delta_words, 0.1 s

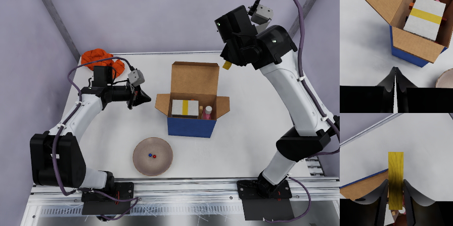R 199 479 504, 27 53 80, 89 17 -41, 22. L -99 668 456, 89 37 27, 30 -2 -95, 0. Camera 855, -2 86 50, 100 2 0

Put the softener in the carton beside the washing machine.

R left 41 near 21 tipnear 3 ccw 9 close 22 L left 1 up 3 near 7 tipaway 1 cw 1 tipright 1
